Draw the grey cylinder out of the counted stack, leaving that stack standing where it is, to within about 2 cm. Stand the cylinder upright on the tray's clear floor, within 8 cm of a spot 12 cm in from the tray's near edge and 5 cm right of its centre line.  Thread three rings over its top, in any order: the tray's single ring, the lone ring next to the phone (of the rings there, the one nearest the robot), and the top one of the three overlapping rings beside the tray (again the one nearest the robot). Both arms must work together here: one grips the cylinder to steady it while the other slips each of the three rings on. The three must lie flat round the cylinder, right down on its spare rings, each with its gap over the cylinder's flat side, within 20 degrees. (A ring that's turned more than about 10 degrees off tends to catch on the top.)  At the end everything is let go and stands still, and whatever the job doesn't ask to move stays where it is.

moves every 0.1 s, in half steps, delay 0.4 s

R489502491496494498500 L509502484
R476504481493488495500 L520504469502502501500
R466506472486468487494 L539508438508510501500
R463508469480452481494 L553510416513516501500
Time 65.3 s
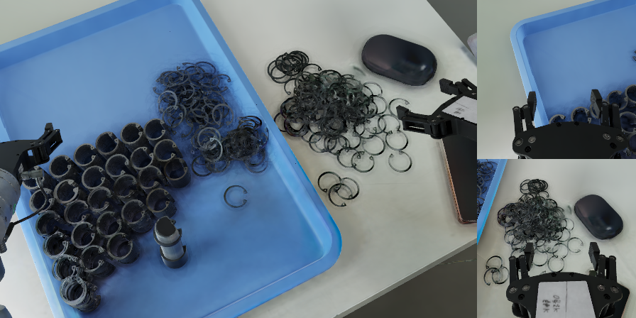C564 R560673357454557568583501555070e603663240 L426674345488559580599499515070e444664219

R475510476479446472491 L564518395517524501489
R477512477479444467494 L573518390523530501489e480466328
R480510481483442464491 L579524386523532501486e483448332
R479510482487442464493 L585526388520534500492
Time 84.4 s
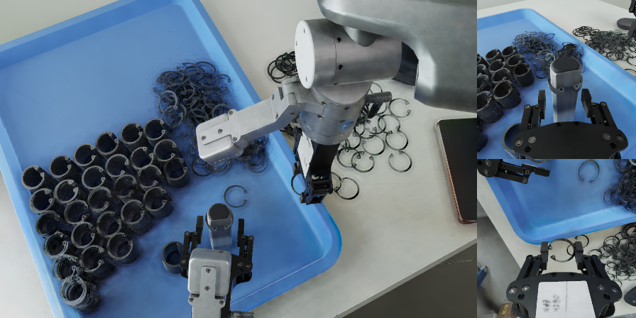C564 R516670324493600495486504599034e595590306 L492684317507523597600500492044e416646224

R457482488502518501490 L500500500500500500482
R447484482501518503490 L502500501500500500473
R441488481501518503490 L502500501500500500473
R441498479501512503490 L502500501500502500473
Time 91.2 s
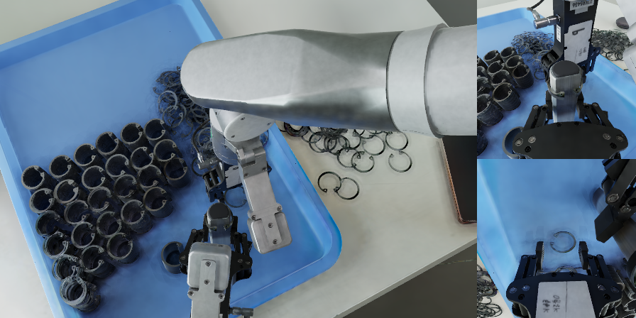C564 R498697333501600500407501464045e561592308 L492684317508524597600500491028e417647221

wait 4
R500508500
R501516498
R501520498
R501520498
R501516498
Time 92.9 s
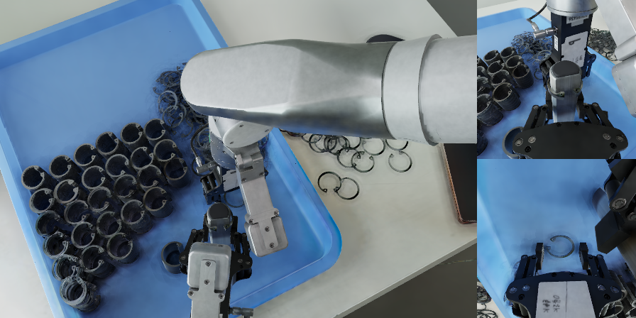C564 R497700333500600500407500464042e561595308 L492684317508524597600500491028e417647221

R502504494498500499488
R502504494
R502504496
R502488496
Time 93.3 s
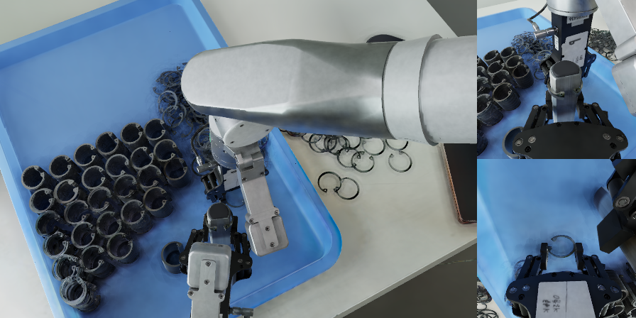C564 R497700334500600500407500464034e561595308 L492684317508524597600500491028e417647221

R502470496
R500436500
R498410504
R497386501e528444497
R496374498e527436492
R493388495503502503490
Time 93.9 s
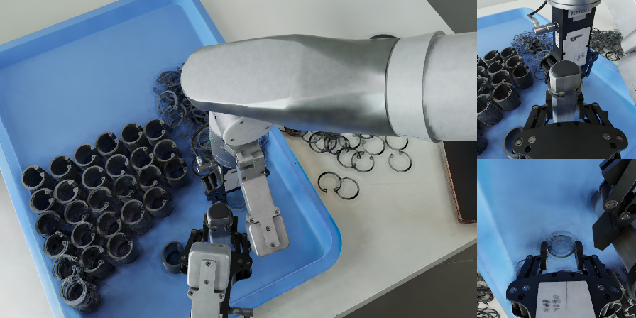C564 R497697332501600499407500464034e562593308 L492684317508524597600500491028e417647221

R495408496504504502490
R497432492503530499490
R494444493502554501490e495442481
R496454490502564501490e492440477
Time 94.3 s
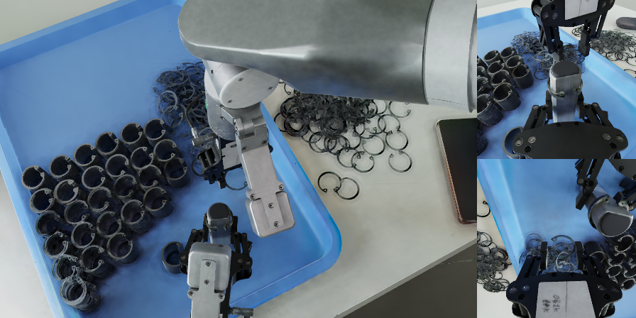C564 R497676331501600499407500464034e566583307 L492684317508524597600500491028e417647221

R501456494503566497490
R499464482502566496490
R495470476501566498490
R491486466503564499490
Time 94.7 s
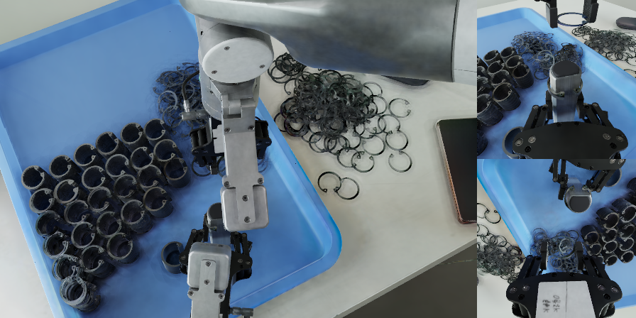C564 R495663329499600498400499492034e567573305 L492684317508524597600500491028e417647221

R490498463503564499490e487476486
R492514464501564498490e484488491
R496522474501566498490
R495534472500552500490
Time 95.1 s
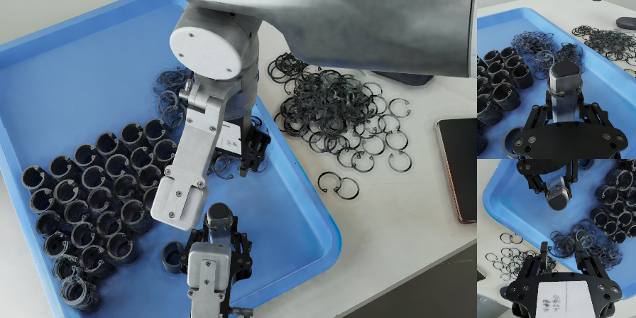C564 R495657325500600499409500541034e567567302 L492684317508524597600500491028e417647221

R494540469498540499490
R495538476498520499490
R494534482
R498518490
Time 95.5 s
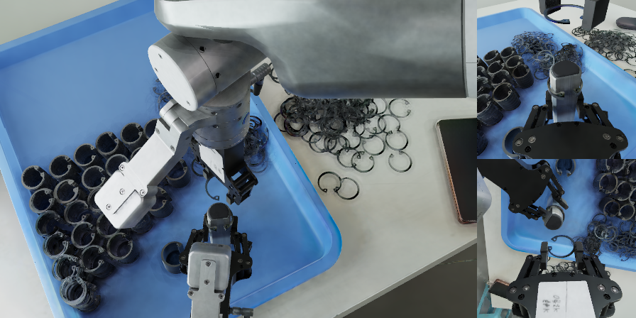C564 R493661319500600500438500578034e565566302 L492684317508524597600500491028e417647221

R499506493
hold
hold
R500504500
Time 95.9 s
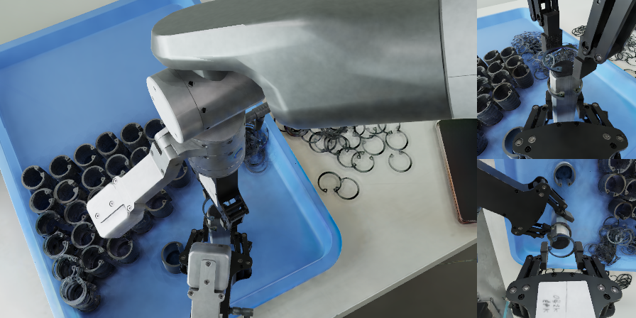C564 R492668316500600500449500586034e564570304 L492684317508524597600500491028e417647221

R504508502
R504512502
R504514502
R502518501
R502520501
R501520498
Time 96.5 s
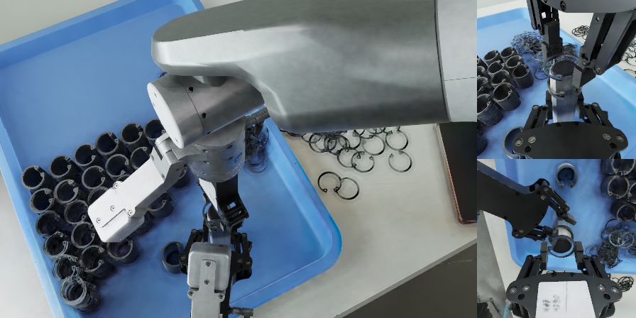C564 R492669315500600500449500586034e564572304 L492684317508524597600500491028e417647221

R500516500
R500508500
hold
R500500500500498500514
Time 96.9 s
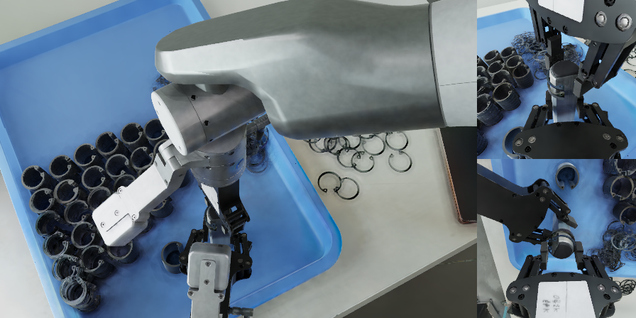C564 R492672315500600500449500586034e564573305 L492684317508524597600500491028e417647221

R500500500500498500513
R500500500500500500510
hold
hold
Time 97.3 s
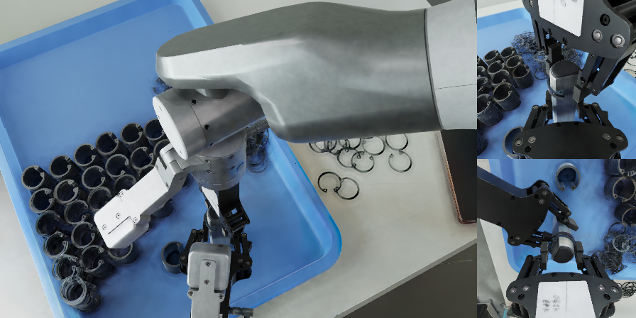C564 R492674315500600500448500586034e564574305 L492684317508524597600500491028e417647221

hold
hold
R500480500
R500462500
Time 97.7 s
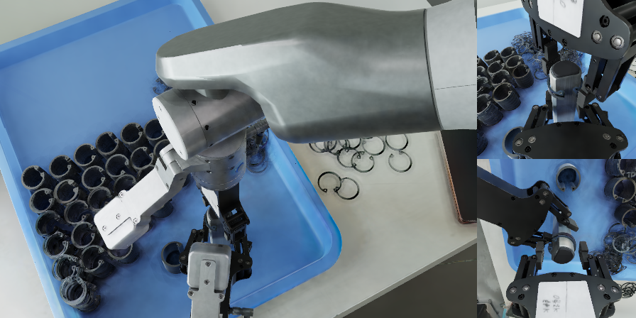C564 R492674315500600500448500585045e564574305 L492684317508524597600500491028e417647221

R510450507
R523448512 Le504506491
R562470533500488500500 Le504506491
R598494551500476500500
R625516558501458498500e601502497 L498498499500506500490
R628524557500440500500e603512494 L500498500500512500490
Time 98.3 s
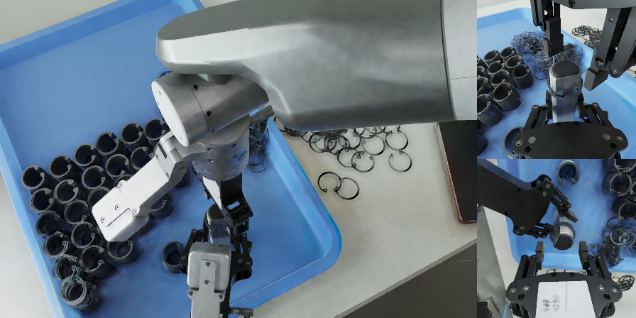C564 R494667316500600499448501586045e567570304 L492684317509524597600500491028e417647221

R628536552498434499500 L497498501502526501490
R629540555498434499500 L498496499502540501490
R625548553498434499500 L488496502501548503490
R622552556498436499500e582558491 L490496502501552503490
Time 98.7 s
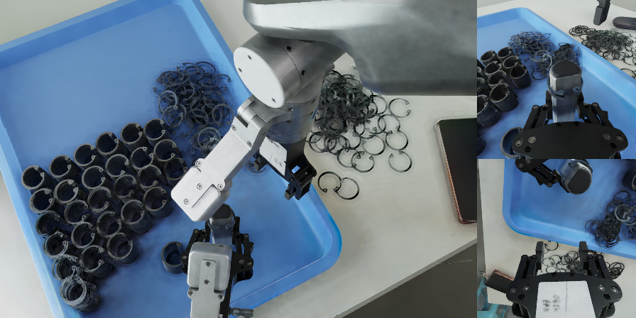C564 R512666326500600501428499569045e581568302 L493684317512524596599500488028e415646220

R616566549498446499500e574574495 L487496505503552503490
R607576546497456501500 L487498505503552503490
R582580533497478501500 L486500507503548503490
R562582522e523564501 L488500508503544503490e498490514
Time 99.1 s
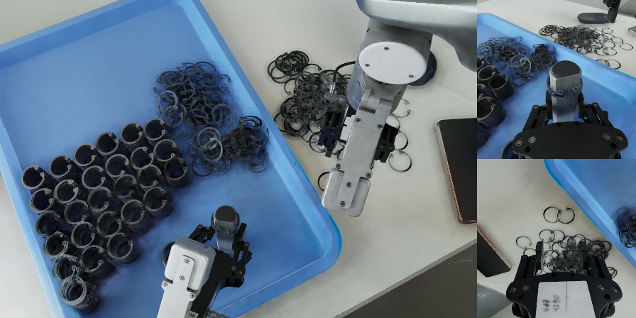C564 R537675337501600501403500523045e597572300 L495684316541524588591498458028e407636218

R532566507e514558502 L491500507501530503490e503500512
R510550498 L492500509502518501490
R498524499 L498500504502508501490
R500508500 L498500504
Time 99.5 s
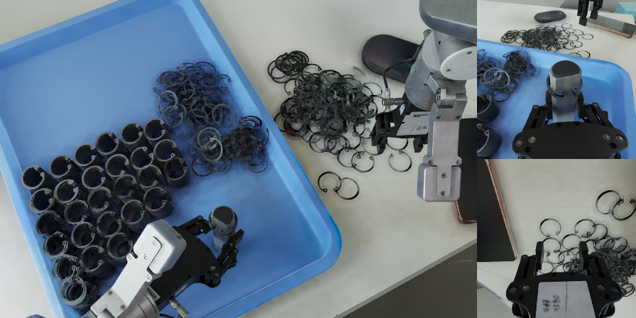C564 R556689347501600501400501497045e607584300 L495684315571524566568499427028e403629219

hold
hold
hold
R497508501
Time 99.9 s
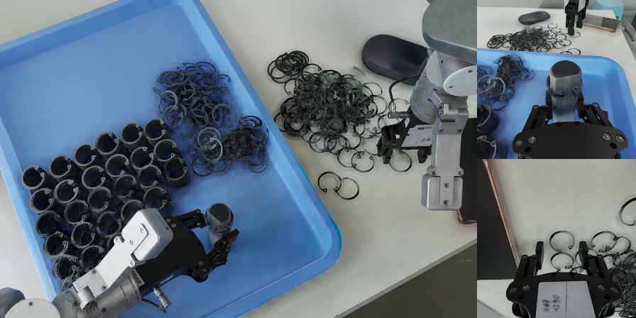C564 R559697347501600500400501498045e608591300 L494684316578524558560500420028e403628221

R498516499
R498520499
R500518500
R500514500
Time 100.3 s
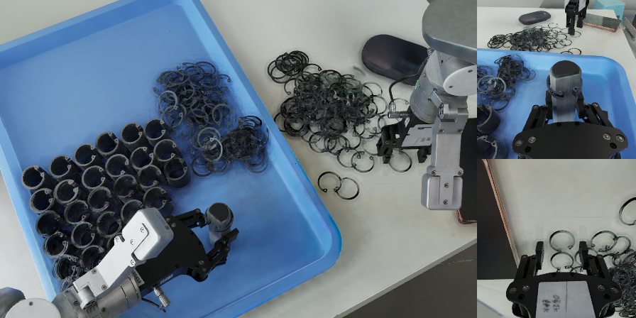C564 R559697347501600500400501498045e608591300 L494684316578524558559500420028e403628221

R501512498
R501508498e503512499
R503506499e504512500
R503506497498500499475
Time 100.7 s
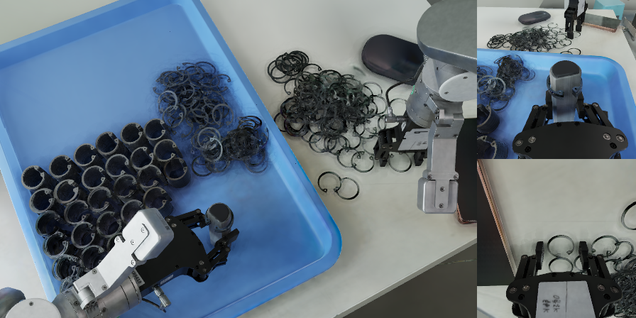C564 R558700347500600500400500498045e607592301 L494684316578524558559500420028e403629221

R503506497498500499475
R502504494498500499483
R504504495498500499488
R504504495498500499488
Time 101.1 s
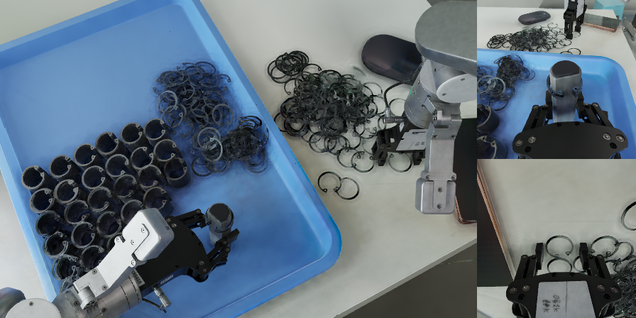C564 R558701347500600501400500498042e607593301 L494684316578524558559500420028e403629221

R502504494498500499488
R502504496
R502504496
R502486496
R502470496
R493438497502494501490
R484418496502488501490
R459410489501464503490
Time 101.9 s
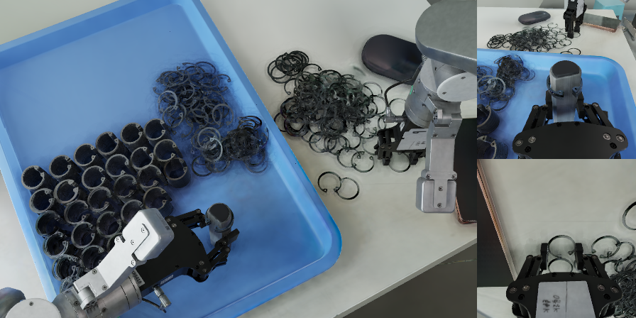C564 R558701347501600500400501498033e607593301 L494684316578524558559500420028e403629221

R444414483501444503490
R436430477501434503490e490486504
R434444476503430503490e484496506
R431456473501430503490
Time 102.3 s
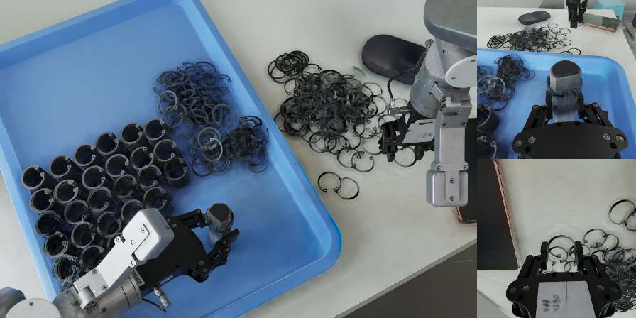C564 R557690345501600499401501490033e609589300 L494684316578524558559500420028e403629221

R430460470500432500490
R437470473499442502490
R449476476499452502490
R460476483503454499490
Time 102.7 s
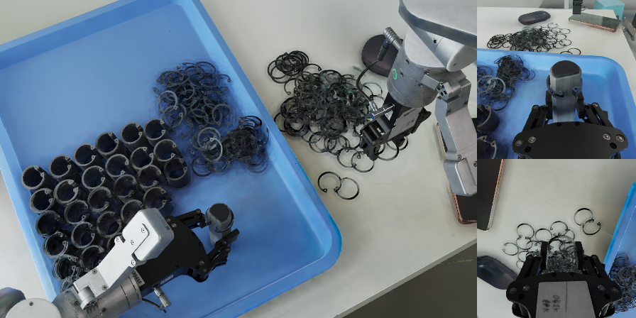C564 R546677340501600500416501446033e606585300 L494684316578524558559500420028e403629221

R458476482503452497490
R454480476501450498490e456464501
R448480474501448498490
R440480472500440500490
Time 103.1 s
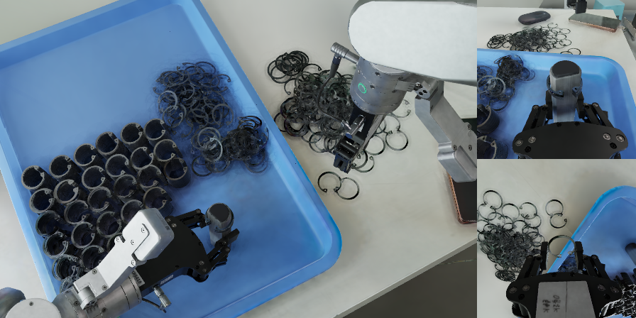C564 R534672335500600499444499417033e598578302 L494684316578524558559500420028e403629221

R431480468499434502490
R432482466500432500490e422442484
R434484467503432499490e421446481
R428484469505434498490
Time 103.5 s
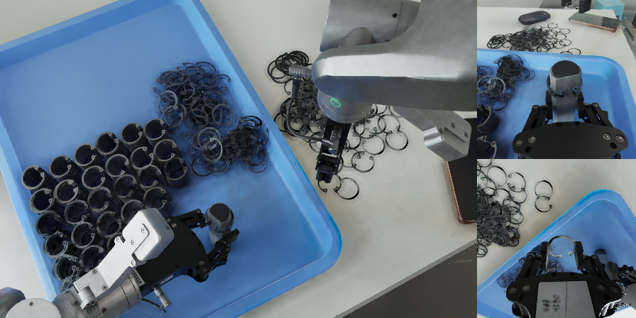C564 R524669331501600500478500402033e589571302 L494684316578524558559500420028e403629221

R417488465503438499490
R415498464501458498490
R417504465503478499490
R444512474502492501490e463528510
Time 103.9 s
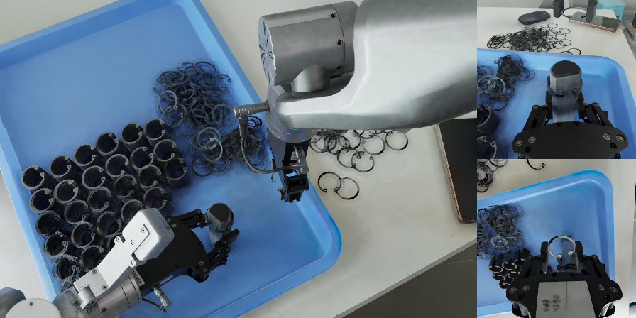C564 R510666323500600499526499404033e575563301 L494684316578524558559500420028e403629221

R468518484e483532514
R485512494
R494502499
R497496501
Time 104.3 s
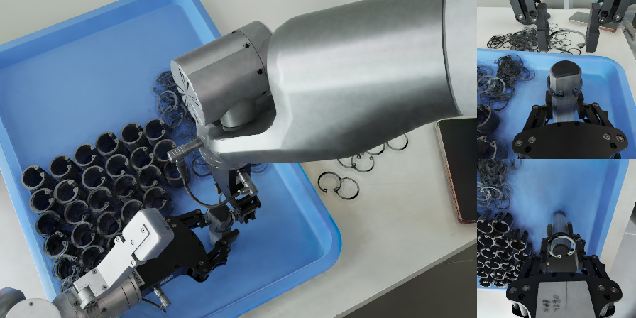C564 R495666317501600501550500413033e562562299 L494684316578524558559500420028e403629221

hold
hold
hold
hold
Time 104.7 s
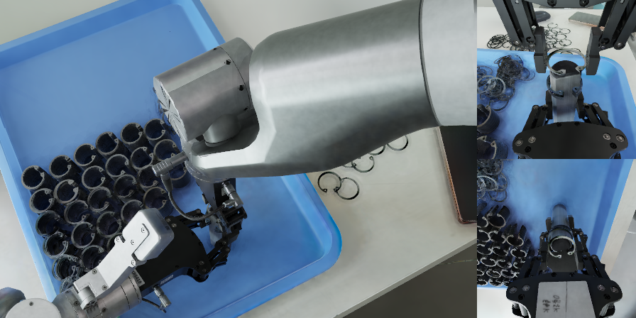C564 R492668315501600501550500414033e560566301 L494684316578524558559500420028e403629221

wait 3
R500504500
R498508499500504500490
R499512497
R499514497
R499518497
R500520500e503524512
R501518498e503524512
R501516498
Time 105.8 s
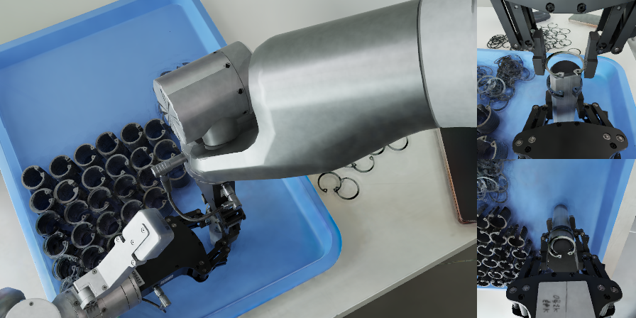C564 R492669315501600501549501413034e560567301 L494684316578524558559500420028e403629221

R500508500
hold
hold
hold
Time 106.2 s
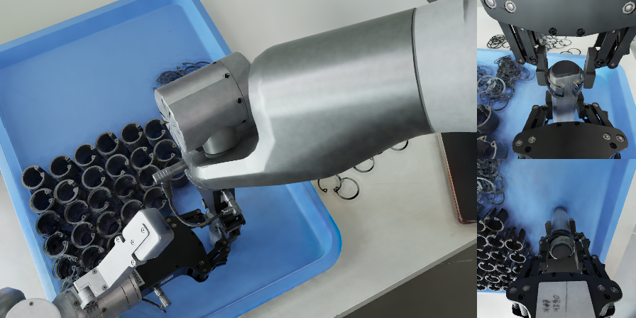C564 R492672315501600501549501413033e560570303 L494684316578524558559500420028e403629221

R499502502500502500514
R499502502498500499513
R500500500498500499510
hold
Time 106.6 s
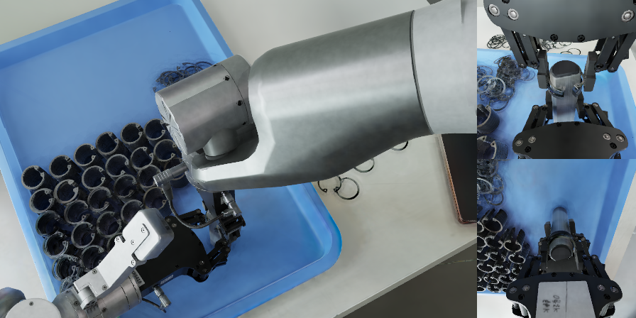C564 R492673315501600501549500413034e560571303 L494684316578524558559500419028e403629221

hold
hold
hold
R501484498 L500500500500500500523
